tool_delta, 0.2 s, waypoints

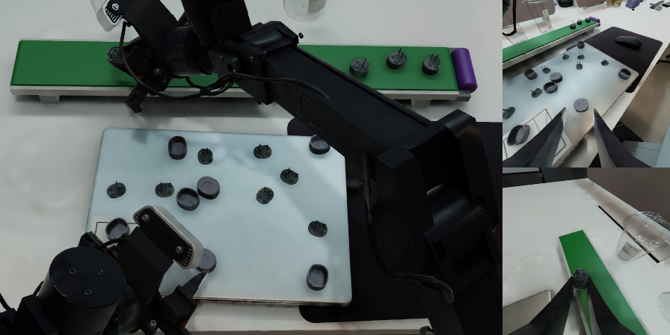R -133 635 511, -77 53 34, 40 -1 92, 23. L -39 653 238, 59 54 61, 72 0 -70, 42. Camera 724, 4 87 49, 100 -5 0

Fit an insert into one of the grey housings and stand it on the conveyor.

R498519522492499506477 L501499501500501499501
